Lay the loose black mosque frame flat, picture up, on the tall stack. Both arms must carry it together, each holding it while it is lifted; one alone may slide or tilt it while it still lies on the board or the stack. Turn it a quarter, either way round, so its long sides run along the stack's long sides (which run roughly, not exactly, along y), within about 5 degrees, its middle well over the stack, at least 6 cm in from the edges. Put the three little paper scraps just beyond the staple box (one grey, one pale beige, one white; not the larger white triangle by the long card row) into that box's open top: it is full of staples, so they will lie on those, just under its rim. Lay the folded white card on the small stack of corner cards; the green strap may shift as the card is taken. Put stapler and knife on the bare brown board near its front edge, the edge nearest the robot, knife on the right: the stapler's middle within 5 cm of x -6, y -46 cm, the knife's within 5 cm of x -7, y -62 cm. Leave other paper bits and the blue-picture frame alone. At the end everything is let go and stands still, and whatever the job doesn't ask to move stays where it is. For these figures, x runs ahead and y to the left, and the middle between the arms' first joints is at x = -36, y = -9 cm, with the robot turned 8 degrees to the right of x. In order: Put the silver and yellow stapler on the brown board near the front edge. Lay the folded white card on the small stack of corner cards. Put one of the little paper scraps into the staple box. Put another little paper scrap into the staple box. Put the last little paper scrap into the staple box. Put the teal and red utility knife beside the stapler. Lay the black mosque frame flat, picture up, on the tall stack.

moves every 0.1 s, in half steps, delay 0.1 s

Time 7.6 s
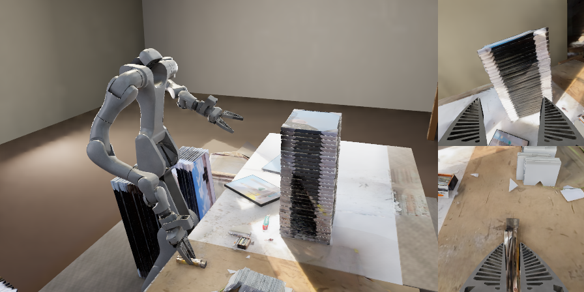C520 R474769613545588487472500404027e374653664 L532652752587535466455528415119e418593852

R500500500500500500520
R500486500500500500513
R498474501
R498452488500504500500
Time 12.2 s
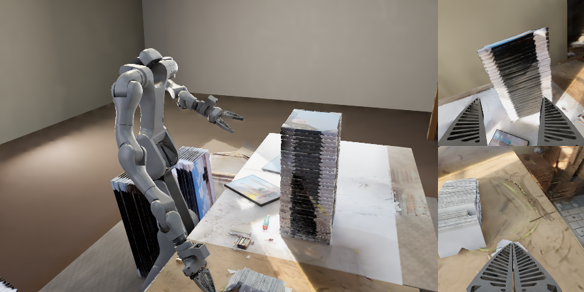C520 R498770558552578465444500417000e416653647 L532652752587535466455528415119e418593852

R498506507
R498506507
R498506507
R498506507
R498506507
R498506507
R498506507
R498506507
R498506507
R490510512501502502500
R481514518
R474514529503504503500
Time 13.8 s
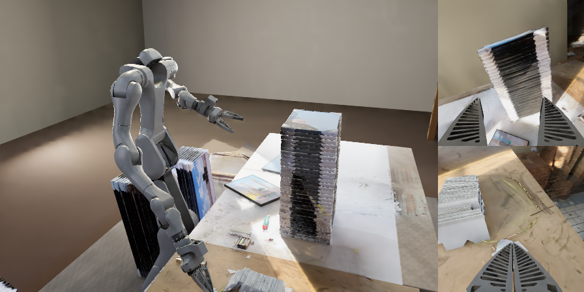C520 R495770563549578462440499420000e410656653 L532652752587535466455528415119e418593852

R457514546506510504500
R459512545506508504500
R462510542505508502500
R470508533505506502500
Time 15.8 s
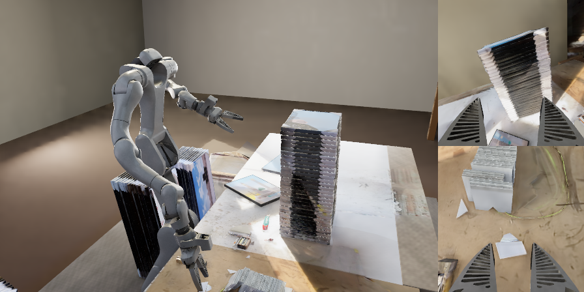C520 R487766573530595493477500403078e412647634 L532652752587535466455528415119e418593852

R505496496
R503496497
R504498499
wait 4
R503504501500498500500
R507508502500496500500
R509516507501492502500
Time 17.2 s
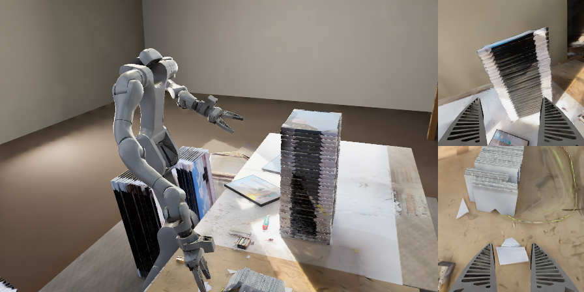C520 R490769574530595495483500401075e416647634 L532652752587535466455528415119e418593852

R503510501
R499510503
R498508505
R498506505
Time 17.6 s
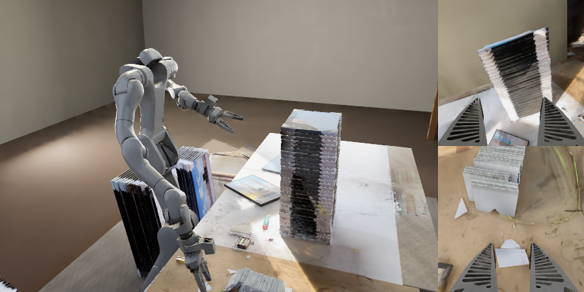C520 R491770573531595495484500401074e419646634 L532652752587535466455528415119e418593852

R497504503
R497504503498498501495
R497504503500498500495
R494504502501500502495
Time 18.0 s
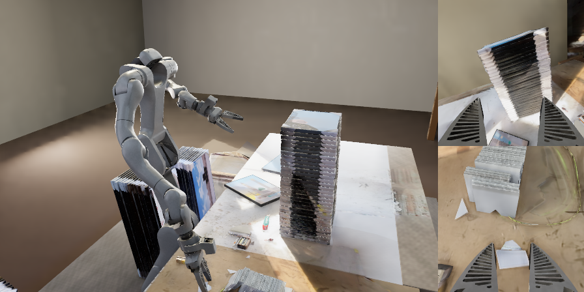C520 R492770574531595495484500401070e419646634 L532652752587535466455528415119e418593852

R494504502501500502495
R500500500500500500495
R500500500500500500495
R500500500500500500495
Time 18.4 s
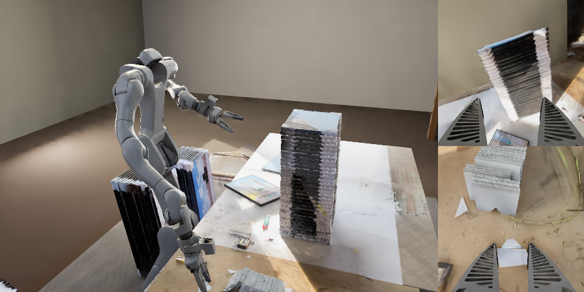C520 R491771574531595495484500401062e419646634 L532652752587535466455528415119e418593852

R500500500500500500495
R500500500500500500495
R500500500500500500495
R500500500500500500495
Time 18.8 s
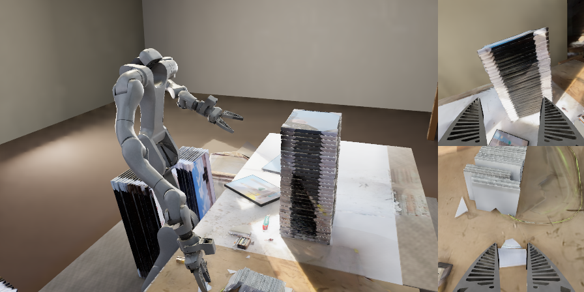C520 R491771574531595495484500401059e419646634 L532652752587535466455528415119e418593852

R500500500500500500509
hold
hold
hold
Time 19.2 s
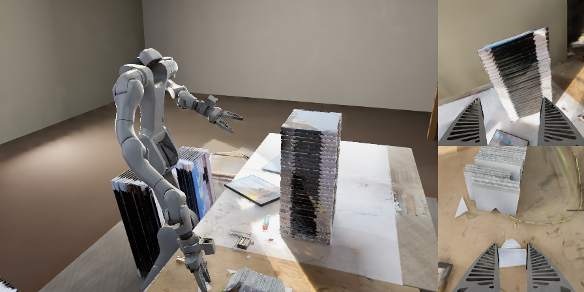C520 R491771574531595495484500401059e419646634 L532652752587535466455528415119e418593852

hold
R500486500
R500472500
R502448512
R505428526500500500500
R519452563500494500500
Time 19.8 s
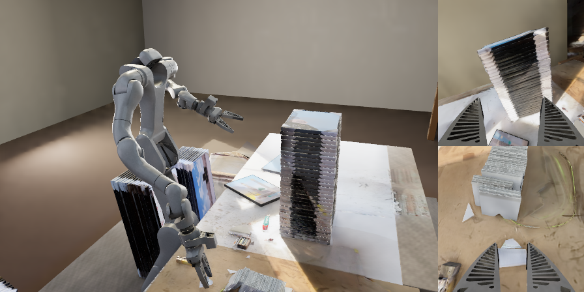C520 R493763575531595495485499401059e414647633 L532652752587535466455528415119e418593852

R529484596501492502500
R544498624503492501500
R554502638504490499500
R556504644504490499500
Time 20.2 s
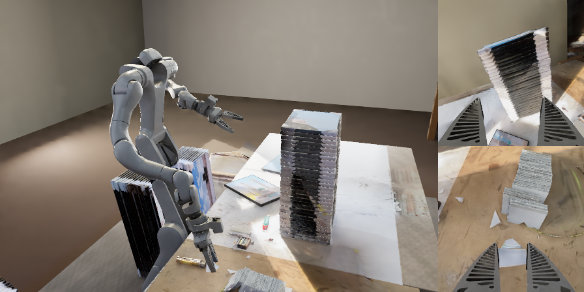C520 R500758594531595496490499401059e410650638 L532652752587535466455528415119e418593852

R554502640503490501500
R555500637503490501500
R565494634501490497500
R565494634499490498500
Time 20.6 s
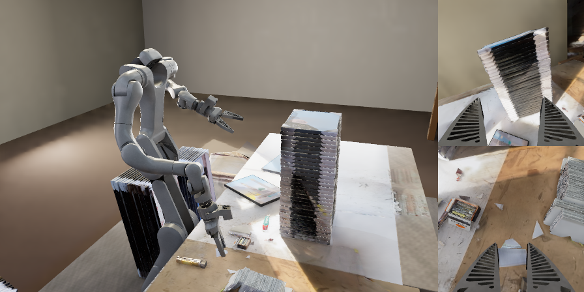C520 R510759621530595499497500400059e414654649 L532652752587535466455528415119e418593852

R564494636502490499500
R566494636502492499500
R564494632502492499500
R563494634502490499500
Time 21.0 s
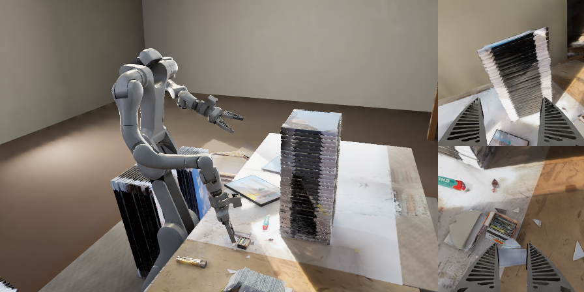C520 R522759648530595501504499400059e423655663 L532652752587535466455528415119e418593852

R561494629501490497500
R552498611502492499500
R545502592502494499500
R532512552
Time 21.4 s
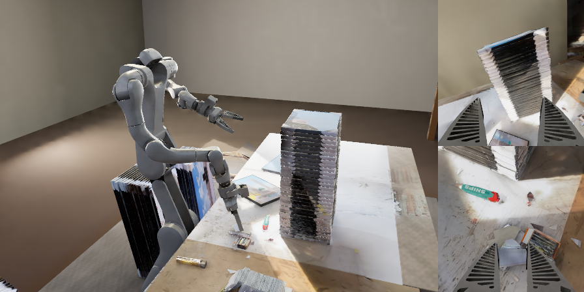C520 R532759672530595503511500401059e432653675 L532652752587535466455528415119e418593852

R517524523
R508522504
R504516500
R504510499
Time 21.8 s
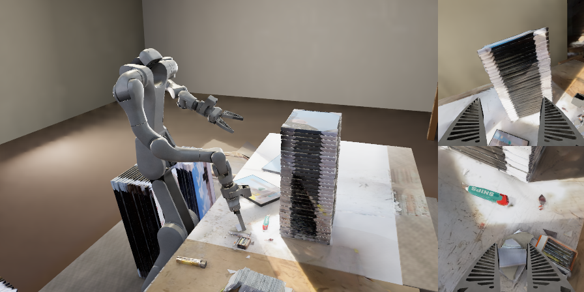C520 R535763677530595504511501401059e436651678 L532652752587535466455528415119e418593852

R504508499
R504502499e503500490
R504498499e500500489
R504498494
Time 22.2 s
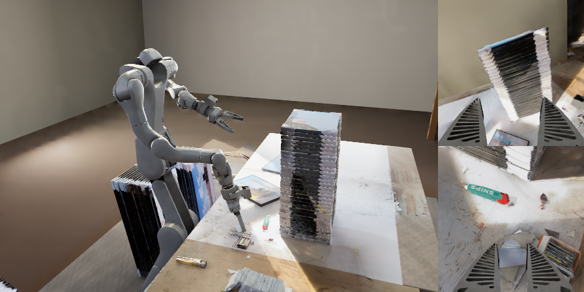C520 R534765677530595504512500401059e436651678 L532652752587535466455528415119e418593852

R506498500
R503498503
hold
hold
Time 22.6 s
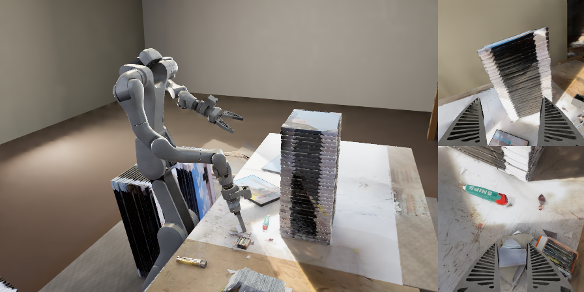C520 R535765676531595503512500401059e436651677 L532652752587535466455528415119e418593852

hold
hold
hold
R500500500500500500514
R500498500500500500513
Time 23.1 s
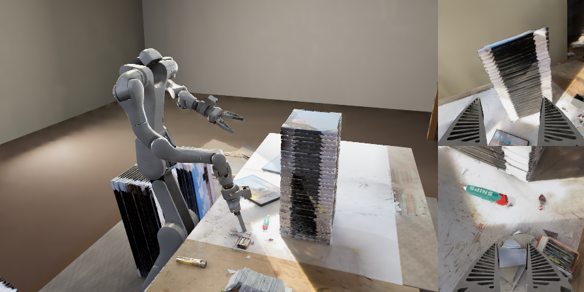C520 R535765676531595504511500401061e436651677 L532652752587535466455528415119e418593852

R499486498499500498508
R499474498500498496500
R493476470500498489500
R492480443503500484500
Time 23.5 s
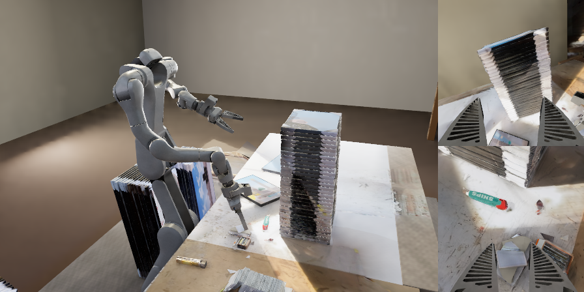C520 R537760675534594504512499401070e433652675 L532652752587535466455528415119e418593852

R487496413502500482500
R489504395502500482500
R488510387501500480500
R490508386501500480500
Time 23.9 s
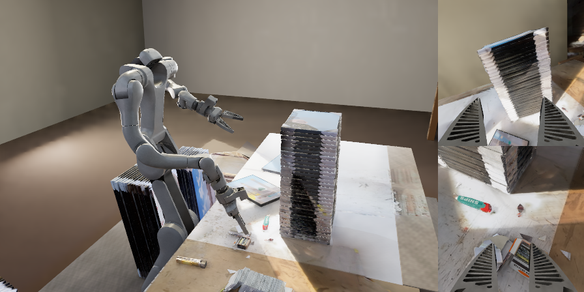C520 R536758659546588506513500401070e421656664 L532652752587535466455528415119e418593852

R486512388502500482500
R488514387503500484500
R488520393501502487492
R490522399501502491492
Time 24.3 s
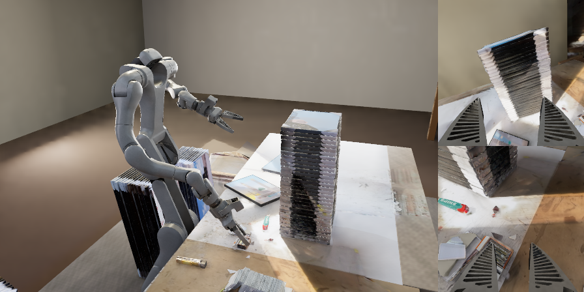C520 R536759638558581508514500401069e413656654 L532652752587535466455528415119e418593852

R491518429500500496493
R501504446
R505498473
R504496488
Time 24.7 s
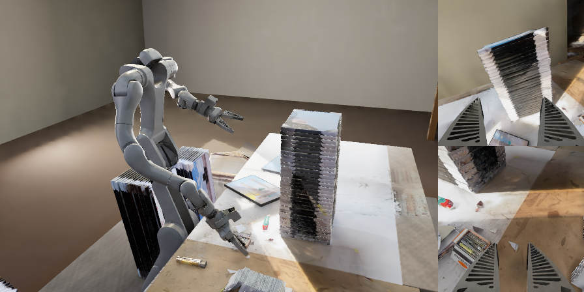C520 R534763626560580508514500401061e414654650 L532652752587535466455528415119e418593852

R502496495
R502498495
R502498495
R502498495
R502498495
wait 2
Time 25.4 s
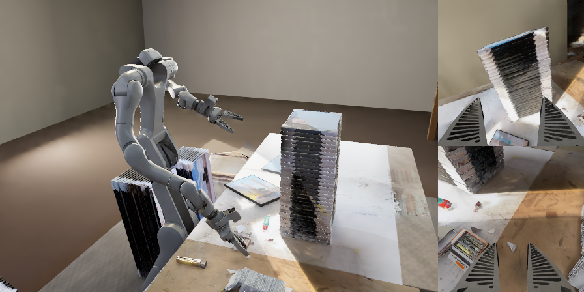C520 R534763625560579508514500401061e414654649 L532652752587535466455528415119e418593852

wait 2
R509504501499500498460
R518506502499500498460
R522516502500500500460
R524526506500500500483
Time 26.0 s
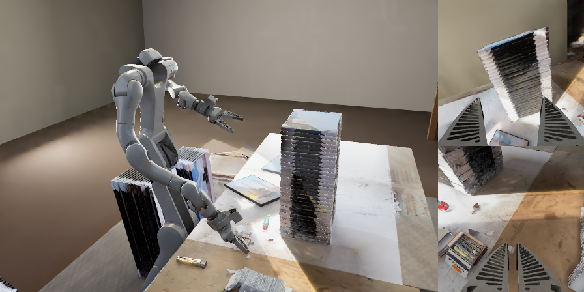C520 R537764625561579508513500401009e417654650 L532652752587535466455528415119e418593852

R520524508
R515520507
R508516505
R504512505
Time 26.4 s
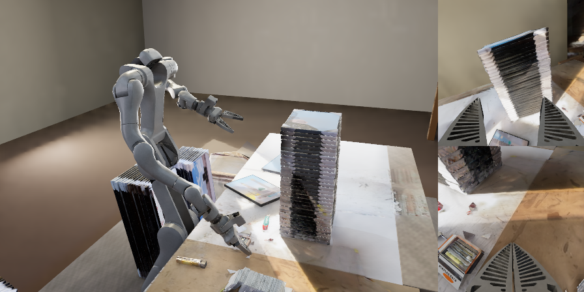C520 R540768625561579507512500401000e424653652 L532652752587535466455528415119e418593852

R500512504
R498512505
R495512504
R495510504
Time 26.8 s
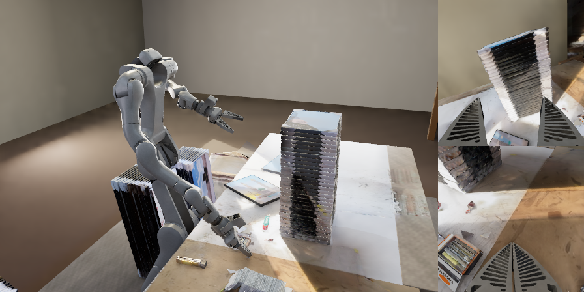C520 R540770625561579507512500401000e426652653 L532652752587535466455528415119e418593852

R495506504
R498504505
R498504505
R498504505
R498504505
R497504503
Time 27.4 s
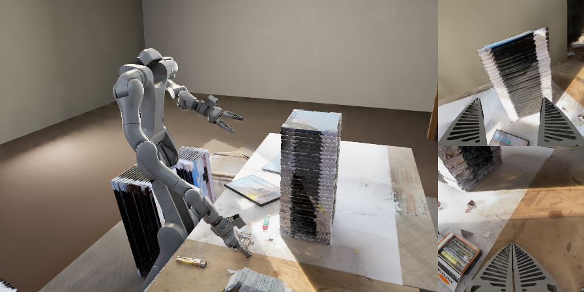C520 R540771625561579508512500401000e427652653 L532652752587535466455528415119e418593852

R496504501
R496502501
R496502501
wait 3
R492502501500504500500
R484504502500506500500
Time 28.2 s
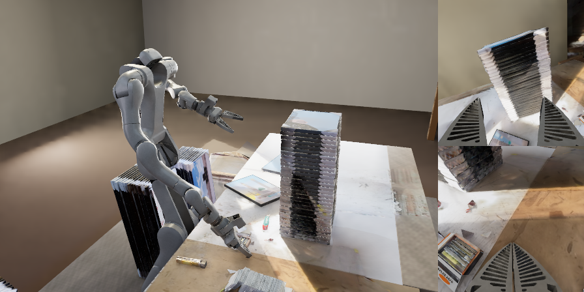C520 R540771626561579507513499401000e426653653 L532652752587535466455528415119e418593852

R475506501500512500500
R470506499501516502500
R463506503503518501500
R459506505503522501500
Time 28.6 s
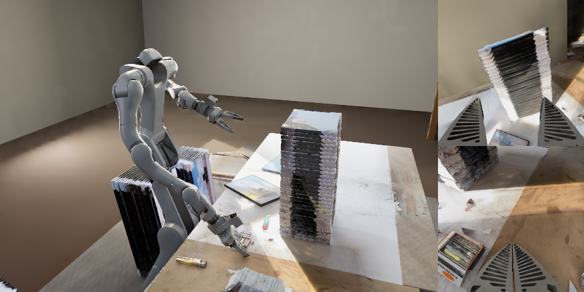C520 R536771626562578502505499400000e419655655 L532652752587535466455528415119e418593852

R454508509503524501500
R452510514503524501500
R448510515503526501500
R448510515503526501500
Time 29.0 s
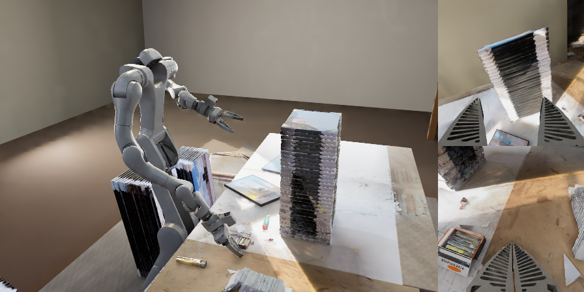C520 R529771626562578492489498401000e410658661 L532652752587535466455528415119e418593852

R446510516503526501500
R445510514503526501500
R445510514505526502500
R445510514505526502500
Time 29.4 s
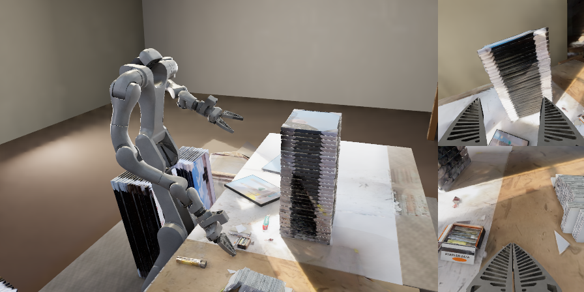C520 R521771627560578481472498404000e402659669 L532652752587535466455528415119e418593852

R447508513503526501500
R446508516503526501500
R447508513503526501500
R447508513504526500500
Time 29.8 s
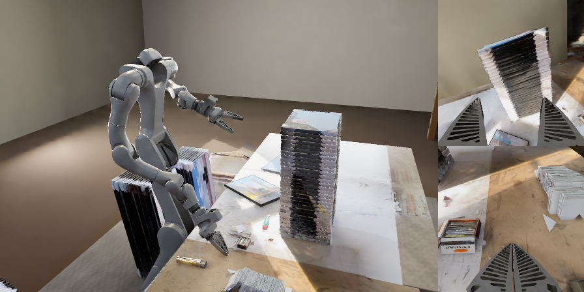C520 R512771629556578471456498410000e396658679 L532652752587535466455528415119e418593852

R447508511504528500500
R447506511502528499500
R449506513502526499500
R448506511503526501500
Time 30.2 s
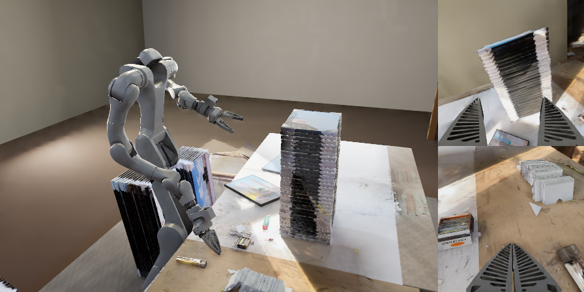C520 R503770631551577462441499419000e393657688 L532652752587535466455528415119e418593852

R447506507503524501500
R448506509502522499500
R447506507502518499500
R447506507501512502500
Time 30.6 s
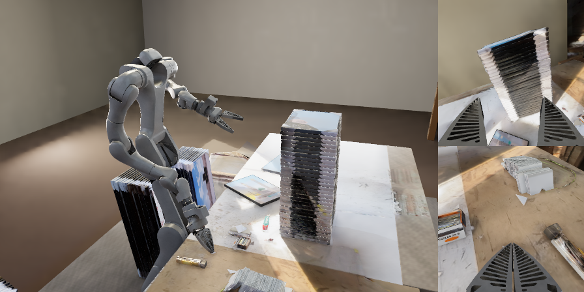C520 R495770633545577455430500429000e390655695 L532652752587535466455528415119e418593852

R446506503501508502500
R446506503
R446506503
R446506503e456490497
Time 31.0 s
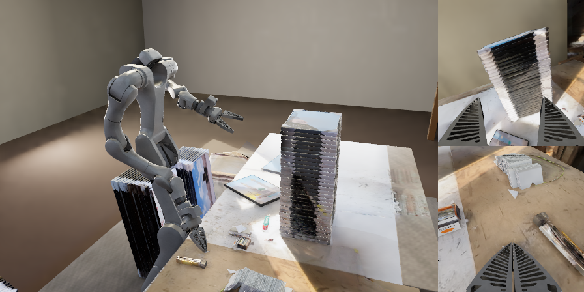C520 R487770635544577454427500431000e385653698 L532652752587535466455528415119e418593852

R444506504e456490497
R445506506500502500500
R446506509
R448506511
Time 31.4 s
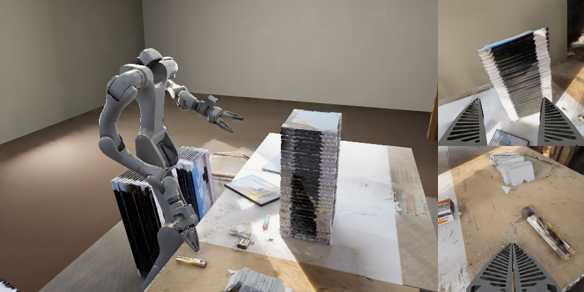C520 R477770635544577453427500432000e377651698 L532652752587535466455528415119e418593852

R448506511
R448506511500500500500
R447506511500496500500
R446506509501492502500
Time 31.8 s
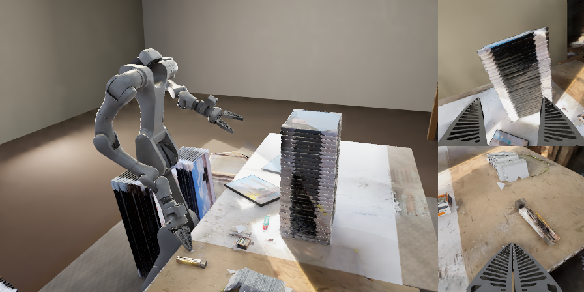C520 R469770637545576453427500432000e371648699 L532652752587535466455528415119e418593852

R450506508501488502500
R451506506499486503500
R460506502499488503500
R470506500501492502500
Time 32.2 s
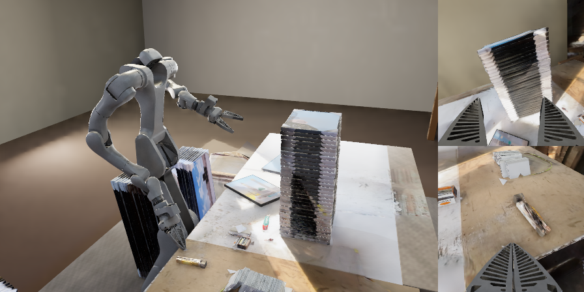C520 R462770638549576457434500425000e363645697 L532652752587535466455528415119e418593852

R482498498
R488490496
R488476496501502502530
R485466495500504500530
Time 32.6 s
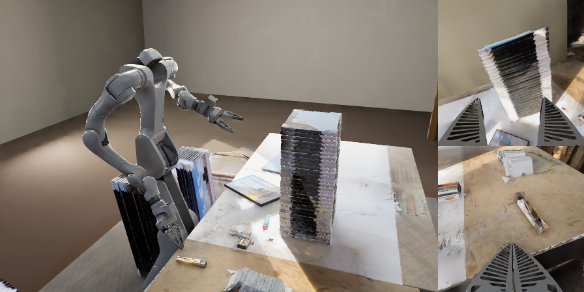C520 R460769640550577459436500423004e359643696 L532652752587535466455528415119e418593852

R480466497500502500540
R474468499500502500524
R479482495500502500512
R486496492
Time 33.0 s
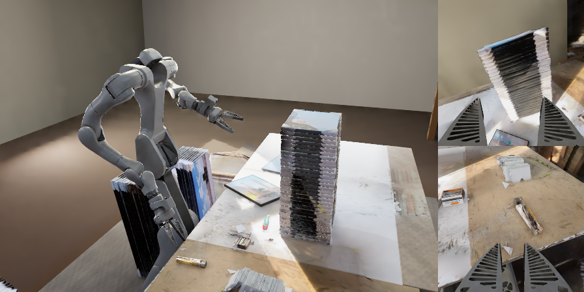C520 R457762641550576459436500423047e355639697 L532652752587535466455528415119e418593852

R495500491
R497500493
R497500493
R498500494
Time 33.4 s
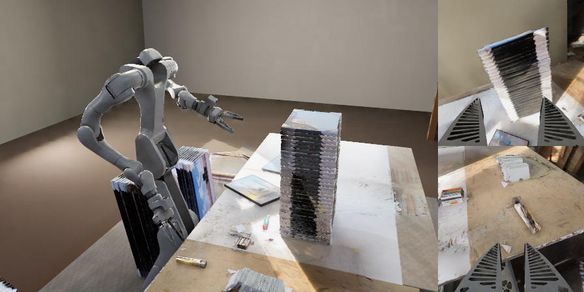C520 R456762640550576459436500423048e354639697 L532652752587535466455528415119e418593852

R499500496
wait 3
R500502500507508495500
R496506501513512489500
R493512509527524475500
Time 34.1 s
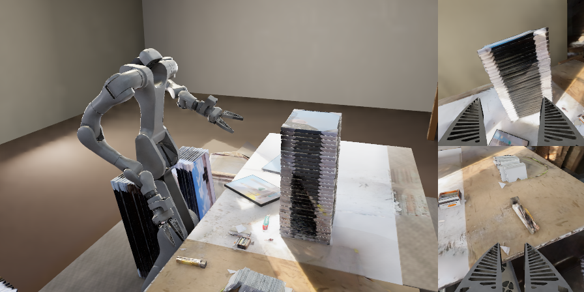C520 R456762639550576459433504426048e354639698 L532652752587535466455528415119e418593852

R487516511539534466500
R487516511544536462500
R488516513543538461500
R486516514544538462500
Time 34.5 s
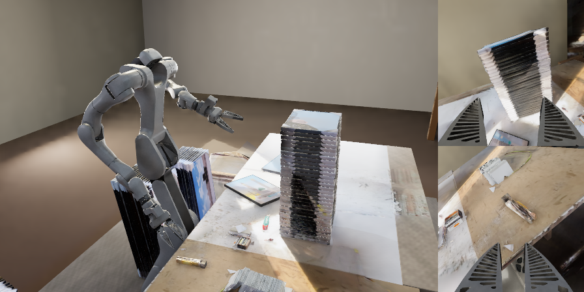C520 R455765641561573467424540449048e356638701 L532652752587535466455528415119e418593852

R488516515545538462500
R494516513545538460500
R497518516545538460500
R501520515544536462500
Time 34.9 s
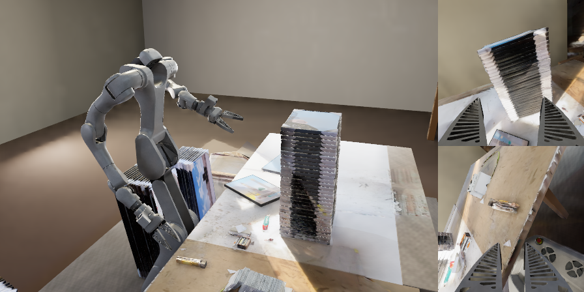C520 R451768643572563470432572489048e361641703 L532652752587535466455528415119e418593852

R505522513542534463500
R520528508525518476513
R534534500509506490513e539532466
R537526490503500497513e532526471
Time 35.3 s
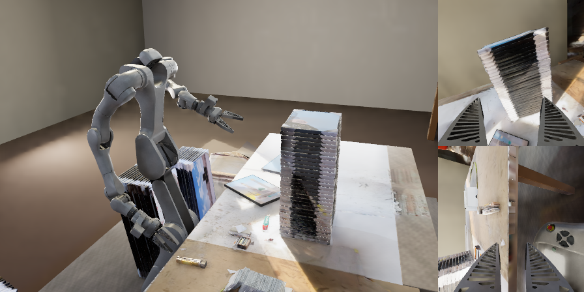C520 R451773644578555470448583519056e369647700 L532652752587535466455528415119e418593852

R531522493500498500508
R521518499
R513516501
R507514502
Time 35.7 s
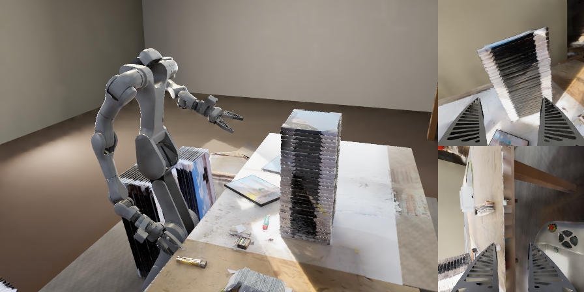C520 R455778643578555470449583520065e374650696 L532652752587535466455528415119e418593852

R506510500
R506508500
R504506500
R494506507
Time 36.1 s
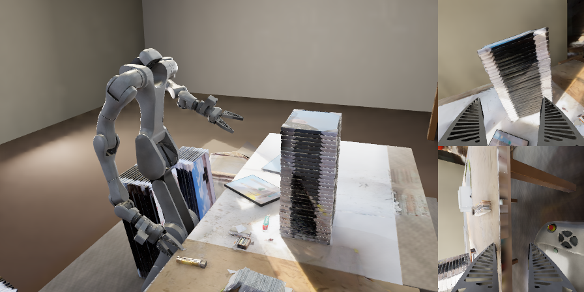C520 R455779643578555470449584520066e376652694 L532652752587535466455528415119e418593852

R483504511
R479504512
R479504512
R486502507
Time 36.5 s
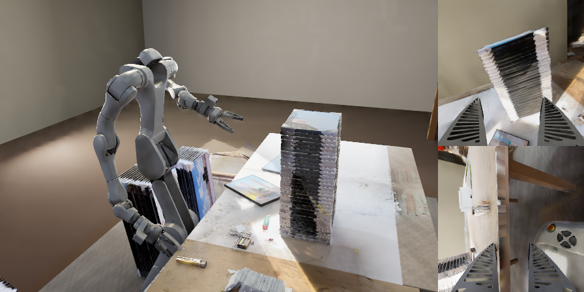C520 R453779644578554469450584520066e376651694 L532652752587535466455528415119e418593852

R491498505
R496492506
R500486504
R504480505497498493469
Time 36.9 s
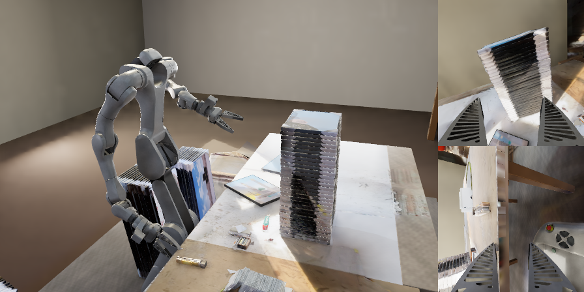C520 R452778644578555469449584519066e374651695 L532652752587535466455528415119e418593852

R507474506495498487469
R510476503494498485487
R516472498494498485500
R513484501497498491500
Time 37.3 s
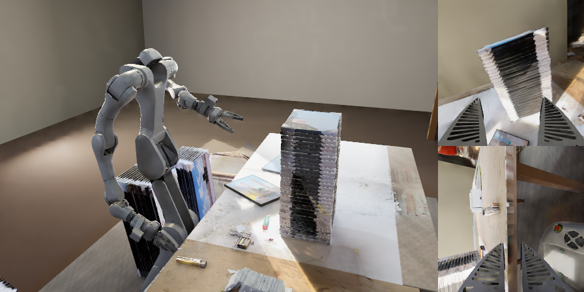C520 R452773644582547468457589517034e375651695 L532652752587535466455528415119e418593852

R510496503
R508500504
R508498504
R508498504
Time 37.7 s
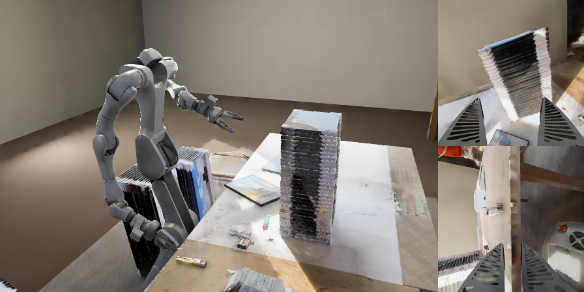C520 R452772644584544467459590516034e376652694 L532652752587535466455528415119e418593852

R508500504
R507500502
R503500503
hold
hold
